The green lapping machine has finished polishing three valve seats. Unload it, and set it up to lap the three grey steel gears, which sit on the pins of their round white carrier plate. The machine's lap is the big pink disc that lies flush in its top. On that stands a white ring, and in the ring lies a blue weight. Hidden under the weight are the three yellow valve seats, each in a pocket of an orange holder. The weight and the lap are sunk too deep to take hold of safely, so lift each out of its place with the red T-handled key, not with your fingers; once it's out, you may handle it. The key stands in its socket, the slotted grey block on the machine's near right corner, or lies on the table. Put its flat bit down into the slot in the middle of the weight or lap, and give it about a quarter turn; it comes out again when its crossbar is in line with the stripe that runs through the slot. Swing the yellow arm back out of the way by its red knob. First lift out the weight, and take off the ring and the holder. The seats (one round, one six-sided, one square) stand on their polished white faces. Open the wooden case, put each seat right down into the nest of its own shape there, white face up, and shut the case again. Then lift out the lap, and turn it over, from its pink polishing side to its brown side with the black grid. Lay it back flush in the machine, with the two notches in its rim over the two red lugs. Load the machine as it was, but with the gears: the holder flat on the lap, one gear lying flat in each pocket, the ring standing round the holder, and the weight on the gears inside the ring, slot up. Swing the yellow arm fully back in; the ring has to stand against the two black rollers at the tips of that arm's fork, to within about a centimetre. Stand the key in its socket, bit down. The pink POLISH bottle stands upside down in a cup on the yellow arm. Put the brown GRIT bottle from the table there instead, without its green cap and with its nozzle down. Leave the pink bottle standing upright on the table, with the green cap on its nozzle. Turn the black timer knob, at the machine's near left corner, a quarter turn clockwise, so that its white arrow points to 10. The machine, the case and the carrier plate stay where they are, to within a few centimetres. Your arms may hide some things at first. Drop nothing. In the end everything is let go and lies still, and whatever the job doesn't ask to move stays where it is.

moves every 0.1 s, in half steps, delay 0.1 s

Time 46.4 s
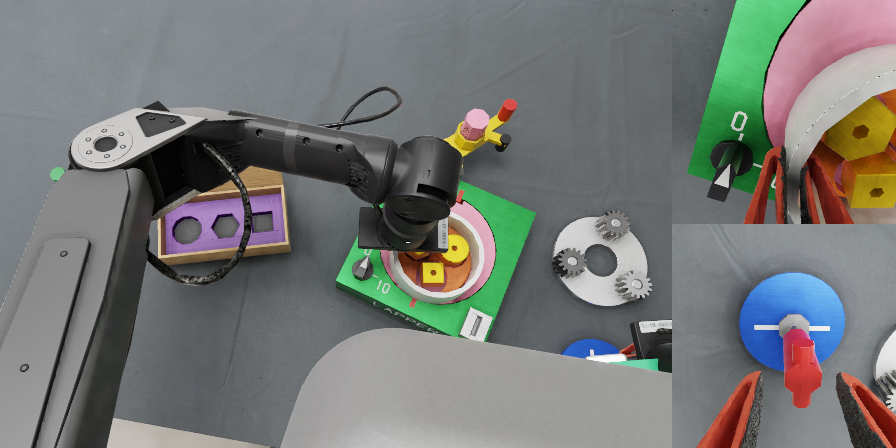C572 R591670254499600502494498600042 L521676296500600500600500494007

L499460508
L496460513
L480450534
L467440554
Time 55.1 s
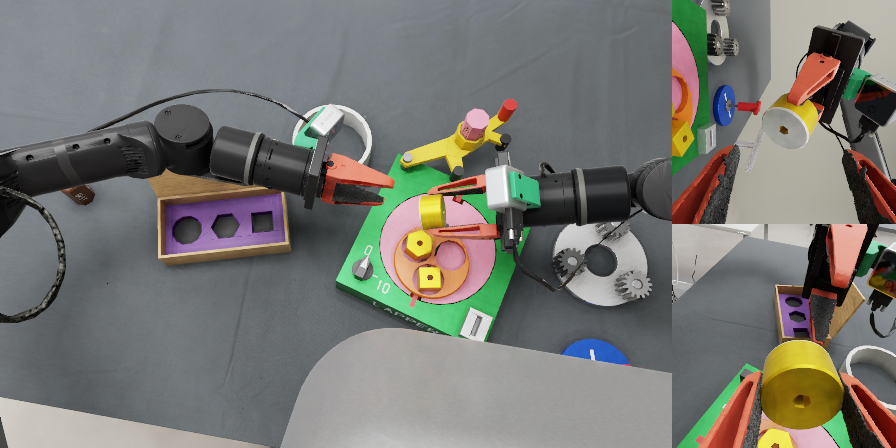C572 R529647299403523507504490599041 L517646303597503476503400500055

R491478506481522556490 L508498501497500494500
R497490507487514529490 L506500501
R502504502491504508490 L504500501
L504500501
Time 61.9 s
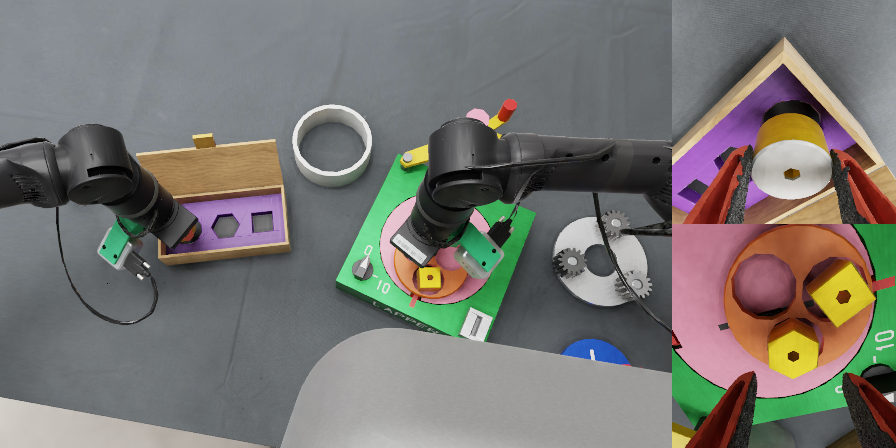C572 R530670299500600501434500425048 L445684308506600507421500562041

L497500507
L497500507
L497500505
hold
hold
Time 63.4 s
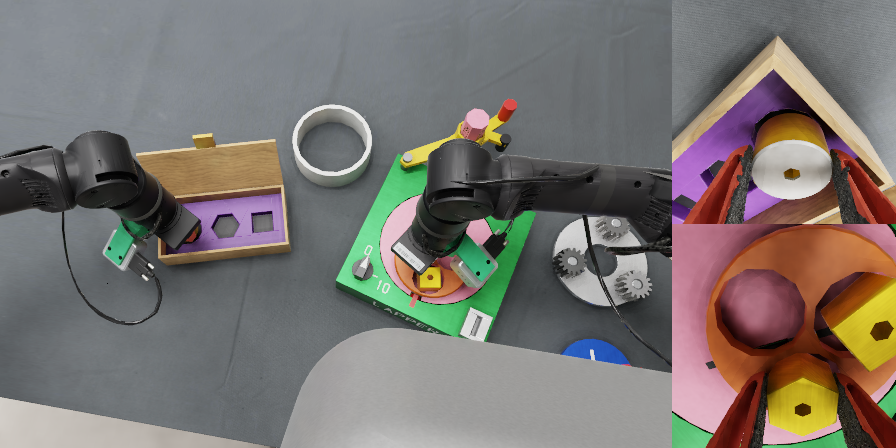C572 R532681299501600500431501427035 L445688309506600508421500561041

R496500501500500500487
R494500501500500500487
R494500501500500502487
R496500501
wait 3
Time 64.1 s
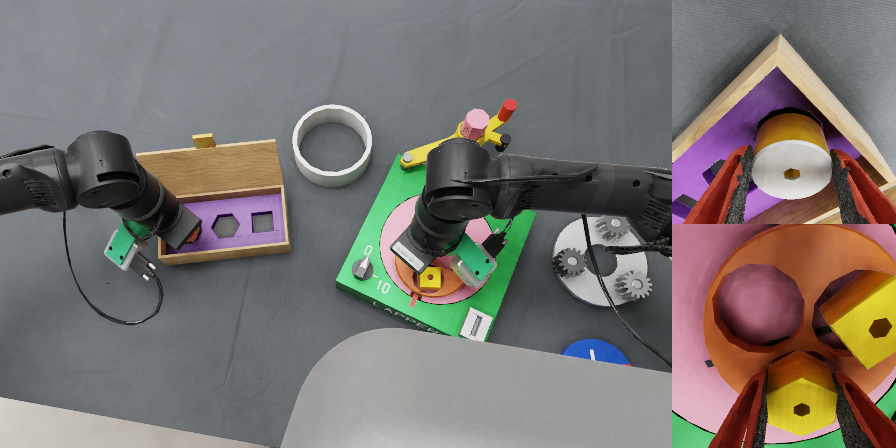C572 R531681299500600501431501428035 L445688309506600508421500562041

hold
R500494500 L500502500
R502486502 L502506500
R504476501 L500508500
R505468503 L500508498
R503462504 L500508498
R504458501 L500510498
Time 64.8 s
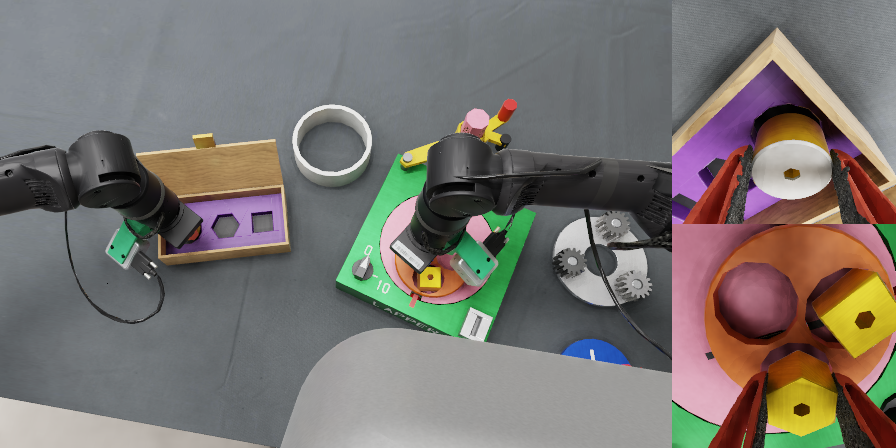C572 R531677299500600500431500427035 L445689310506599509421500562041

R504472501 L500506500
R507484505 L500504500
R507494503 L500504500
R506496501 L500504500
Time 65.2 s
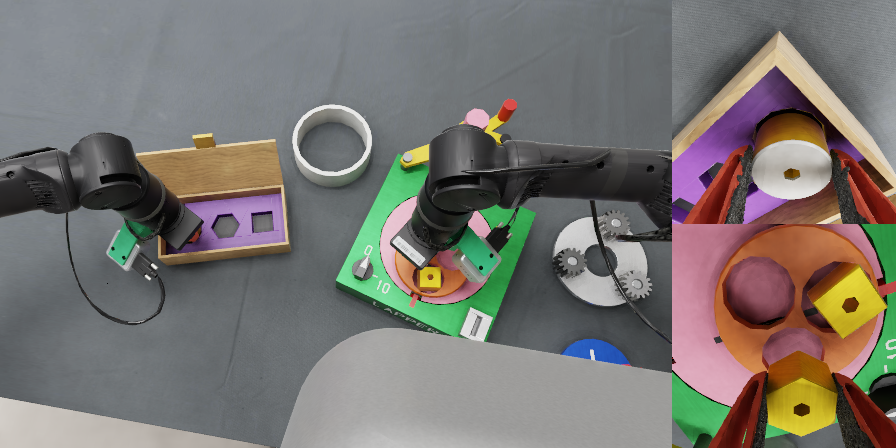C572 R531674299500600500432500427035 L445690310506599508421500562041

R506496501
R506496501
R504496499
hold
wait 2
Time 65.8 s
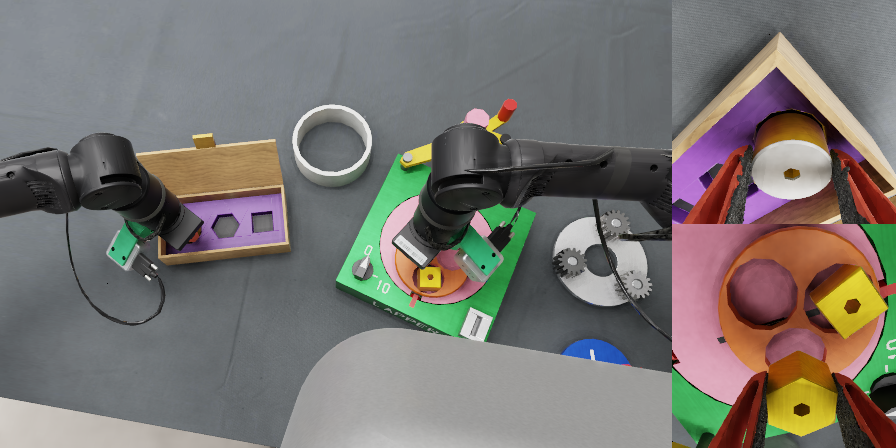C572 R531673299500600500432500427035 L445690310506599508421500562041

hold
L498502498500496500490
L495502497500490500490
L495502497500502500490
L497496496498518500490
L495494497498508500490
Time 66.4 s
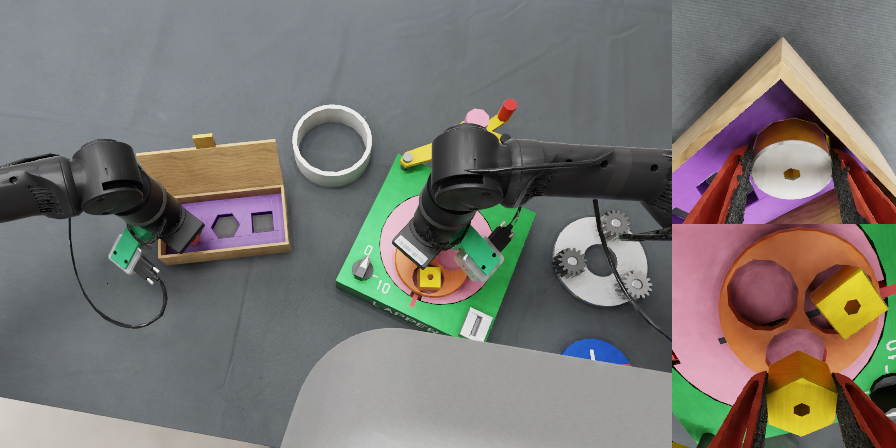C572 R531673299500600500432500427035 L445692309507599508424500565041

L497494496498492500490
L497494494498492500490
L497494496
L497494496
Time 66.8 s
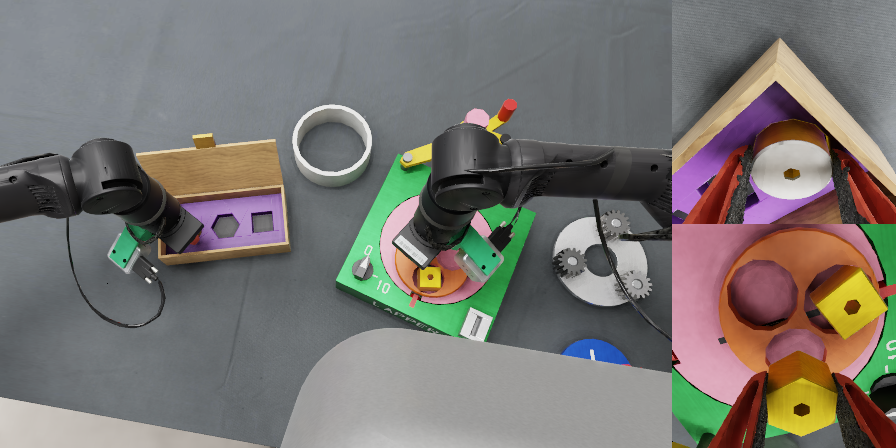C572 R531673299500600500432500427035 L445691309507599508422500563041

L497494496
L497494496
L497494496
L500494498
L500496498
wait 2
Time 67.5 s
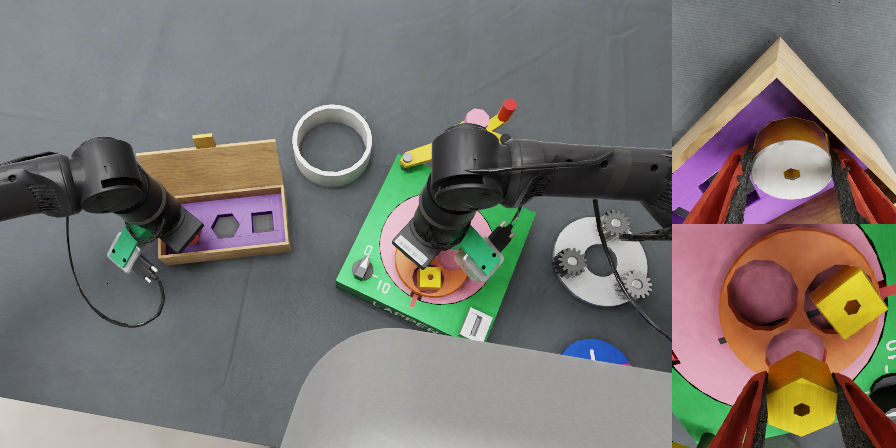C572 R531673299500600500432500427035 L445691309507599508422500562041

hold
R503498508490510504490 L502504498
R506498513481522507490 L504510497
R505492517468544514490 L504510497
R502486510452562518490 L500506502
R502482510446570517490 L499504504500500500514
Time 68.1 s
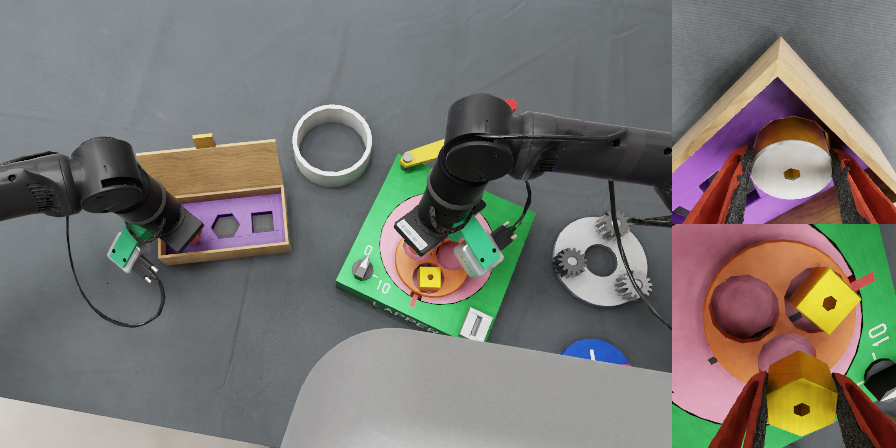C572 R531672298488597477416478450035 L445691309507599508422500562041

R504482511446572514490 L499504504500500502506
R501482508443570510490 L499504504
R501484506440570506490 L501504504
R501484506438568505490 L499486506
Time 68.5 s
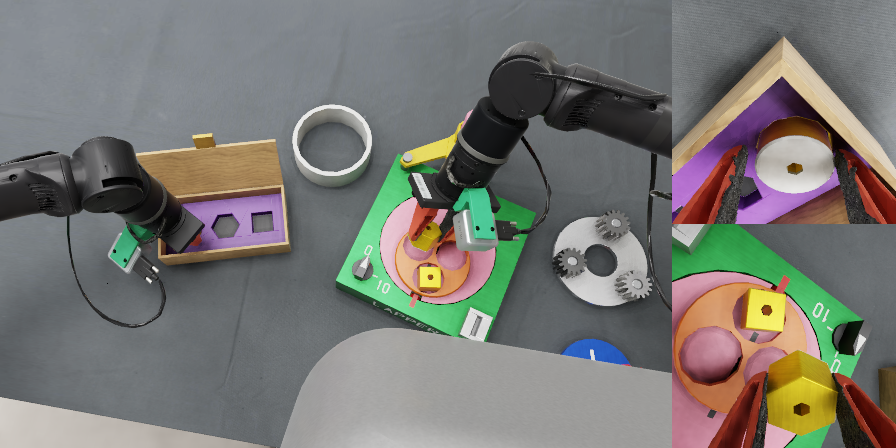C572 R531666299463580452408463510035 L446691309507599508422500562046

R501486504436566503490 L499470506
R500486502433564499490 L500438510498496498500
R502484498431562498490 L503412516495494497500
R501484496431562498490 L531398513472472489500
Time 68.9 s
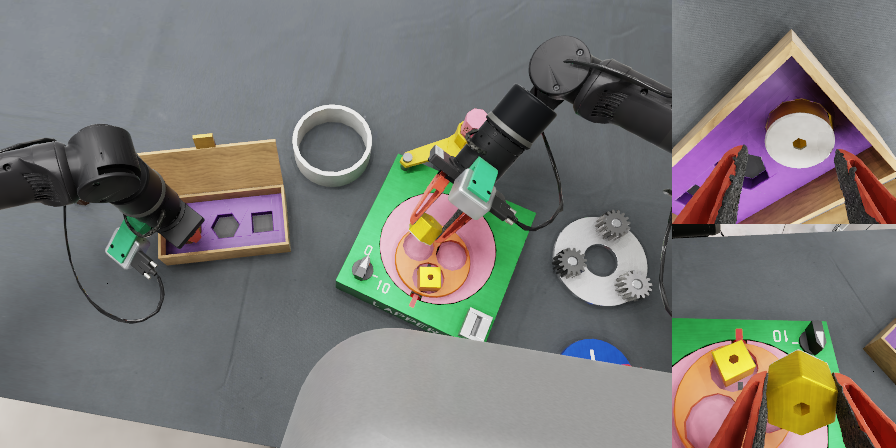C572 R529660298435550443429487569035 L447679309509600500419507558046

R504484499430560496490 L560396504448452479500
R508484497428556496490 L590410503441446476508
R505482495426556497490 L604428492437448474508
R507482493424552497490 L611446487437448474500
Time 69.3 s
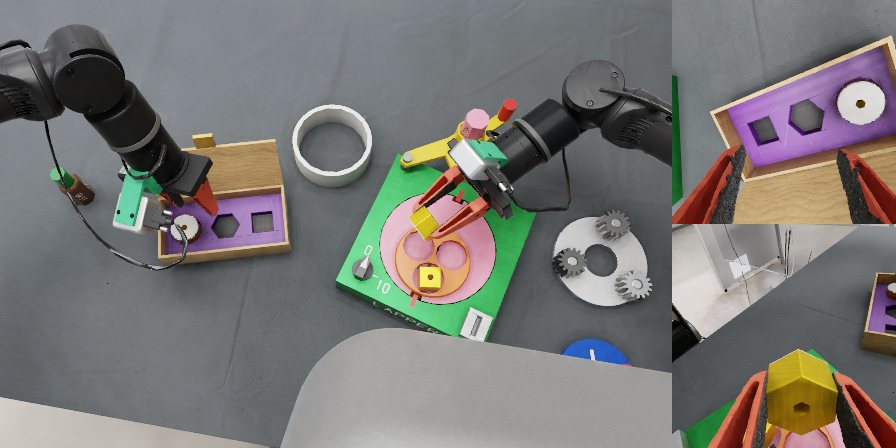C572 R529655298417528452459526587035 L462663308530591470409536519053

R511482496424550497490 L613456486435446475500
R512484500422550497490 L617460484435448475500
R512484500421548500490 L619466481435448475500
R512486500421546500490 L618470477435446475500
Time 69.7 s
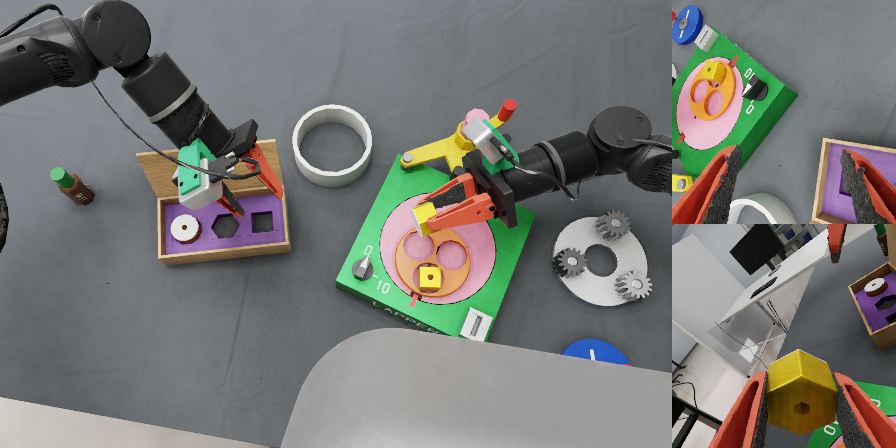C572 R528649299403507478491577563035 L488652304565558450424547456053

R510486500421544500490 L616474476435446475500
R508484499421542503490 L607476475434448473500
R508482499422542505490 L603478472432448473500
R507490503441532502490 L588482481433448475500
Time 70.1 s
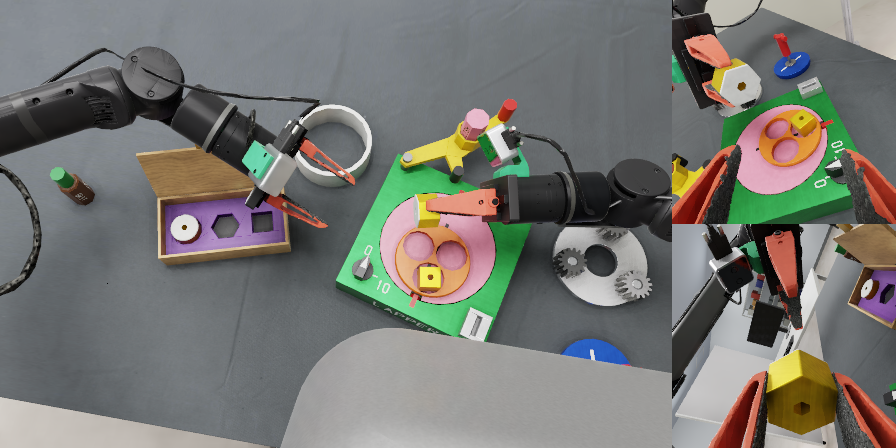C572 R528645300400500506501599513035 L510646302591520464460527413053

R505494505462520503490 L573484489435450475500
R503498508482510501490 L543490503452464482500
L521496506468478489500
R500504498 L509496507485488495500
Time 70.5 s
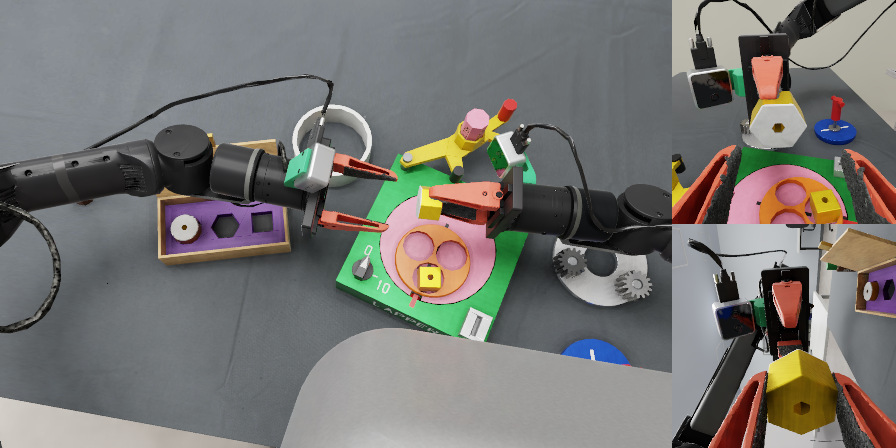C572 R529644301401500512500600501035 L518645302599502483483501401053

R500504498 L504496499
R500504498
hold
hold
